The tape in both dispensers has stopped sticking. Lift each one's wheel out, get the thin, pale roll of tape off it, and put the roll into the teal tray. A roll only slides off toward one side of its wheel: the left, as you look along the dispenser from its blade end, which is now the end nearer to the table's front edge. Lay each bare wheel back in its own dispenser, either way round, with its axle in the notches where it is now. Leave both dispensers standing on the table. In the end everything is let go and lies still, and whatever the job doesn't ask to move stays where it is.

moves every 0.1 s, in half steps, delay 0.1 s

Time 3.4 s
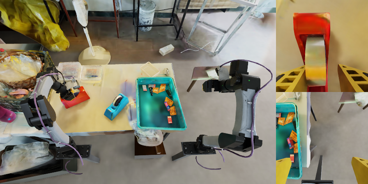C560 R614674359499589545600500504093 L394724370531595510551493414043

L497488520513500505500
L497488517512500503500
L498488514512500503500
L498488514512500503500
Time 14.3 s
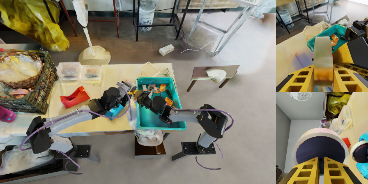C560 R498692361422505563504600498005 L493690361556544570578500438022

L497500502500502500514
L481488484500502500516
L457476471501496502505
L451476466474492487513
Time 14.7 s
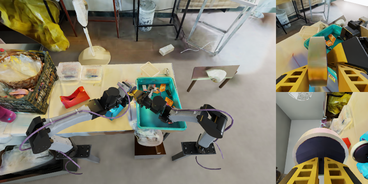C560 R497692361422504563503600498005 L494689359560544567575498434039

R503506500 L452484470445486475510
R504508502 L464504491416482462515
R504508502 L471518508398478457510
R504508502 L472526520389474454515
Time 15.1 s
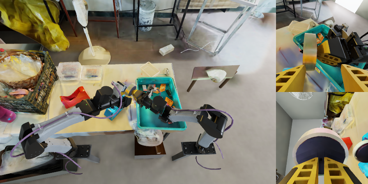C560 R497691361422503563503600499005 L491682351572547552569464437059

R503508500 L478536518383476453510
R503506500 L487546516379478454515
R503504500 L490546517376478453511
L491536519378480452515
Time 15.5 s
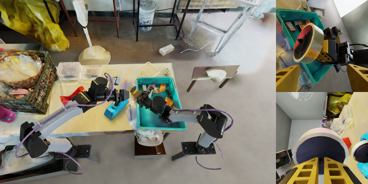C560 R497692361422504563504600498005 L491683350583547528554421473078

L493526522382480452510
L494524526399480459510
L494530526416482469505
L494532529444482483500
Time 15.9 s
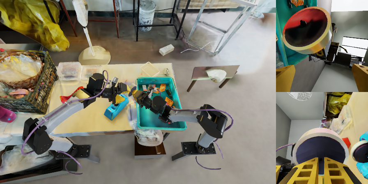C560 R498692361422504563504600498005 L492681349593535509533407518092

L491532536467482494500
L489532543480482502500
L485538545486480508500
L485544548488480511500
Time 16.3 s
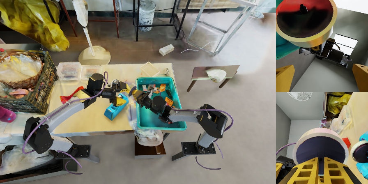C560 R498692361422504563504600498005 L492679347596529504527408528092

L485546548491478511500
L486542542493480510500
L489530530497484510500
L492516520500488507500
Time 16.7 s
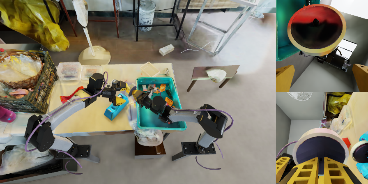C560 R498692361422504563504600498005 L491684351595532507528410534092

L497508512501492504500
L497504507
L500504503
hold
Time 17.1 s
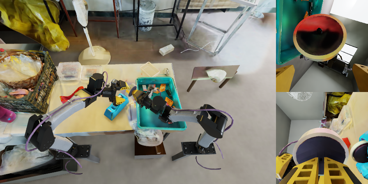C560 R498693361422505563504600498005 L491685353593534512528410534092

hold
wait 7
L508512511
L517522524
L529528541
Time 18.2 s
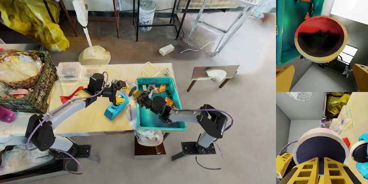C560 R498693361422505563504600498005 L491687354593535511529411536092

L538518549505502497500
R499494498 L540500553510502493500
R496482498 L539498548510500493500
R496482498503500505496 L528494529508500494500
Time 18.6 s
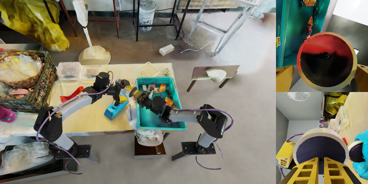C560 R498695361423507563507600497005 L496694362593536511530412538092

R496482498503500505496 L519486516507500495500
R497482500503500505496 L510482507506500498500
R498482501503500505496 L510482507506500498500
R498484501 L509484506506500498500
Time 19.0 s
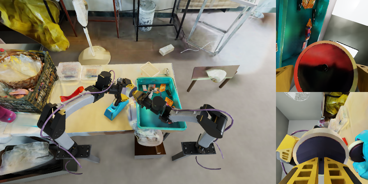C560 R498694361423506563506600497005 L497694363593535511529412537093

R498488501 L509486506
R498492501 L508490504
R498494501 L507492503
L504494499
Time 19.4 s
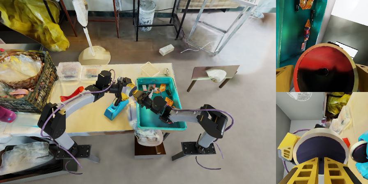C560 R498693361423504563504600498005 L498693364593535512529411536093

L502496499
L502496499
hold
R498504501
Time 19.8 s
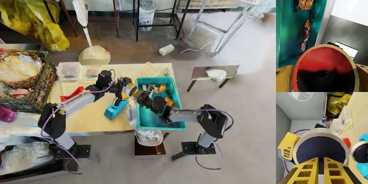C560 R498692361423504563504600498005 L498693365593535512529411535093

R498504501
R498506501
R498506501
R498506501
R498506501
R498506501
R500506500
R500504500
R500506500
R500506500
R500504500
R500504500
R500504500 L499500498499500498483
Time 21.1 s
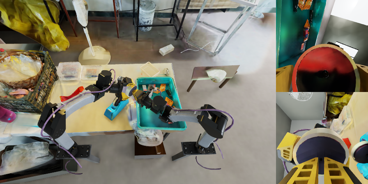C560 R498692362423504563504600498005 L498693364593535512529411535093

R500504500 L499500498499500498483
L499502498499500498489
L499502498499500498489
L499502498500500500489
R508502494 L494502502
R515502487 L489502508
R531502475 L482502513
R546502465 L476502517
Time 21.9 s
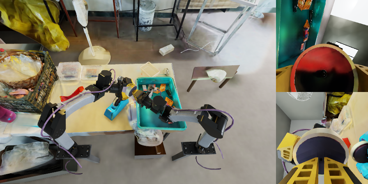C560 R498692361422505563504600498005 L498693364593534512528410534088

R564488469500506500496 L476502517
R569474480500510500496 L477504519
R595452489499518498496 L502514503510510510490
R620450493495524493496 L523524491523520518490
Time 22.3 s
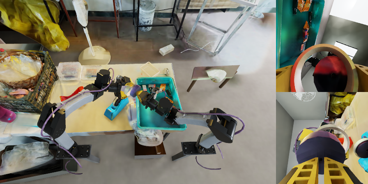C560 R507683356423499564499600501005 L496693366593534512528410532088

R643452497492528489496 L551536478543534533490
R650458504488532487496 L572546466561544545490
R641478505484530482496 L580554460574550553490
R628498504481528477496 L575566464581552558490
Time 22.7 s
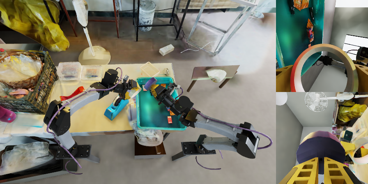C560 R530661355433491573493600506005 L508696360589545503545411500088

R595516506479522478496 L567574470584550563490
R569516507480518480496 L563580472585550564490
R536528506483510483496 L559580473586550566490
R517538507485508486496 L557578474588550565490
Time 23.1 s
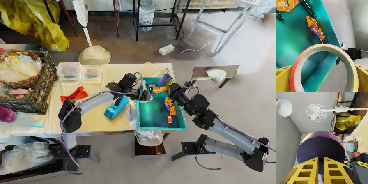C560 R543657355439496579497600503005 L522704354578563501557430457088

R506540505489504488496 L555584481589550567490
R503532505490504490496 L555592488589548567490
R503528505493504493496 L544612500576538559490
R503526505493504493496 L531630512560528550490
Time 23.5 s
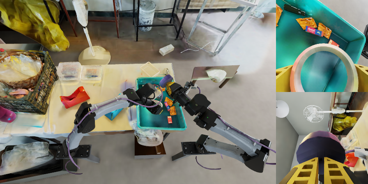C560 R544659355440501580501600500005 L539717345560579513549477416088

R503520505494504495496 L510636527539514538490
R502516503495502496496 L507624541526504523490
R501512502 L508592546520498510490
R501506502 L512570541514496502490
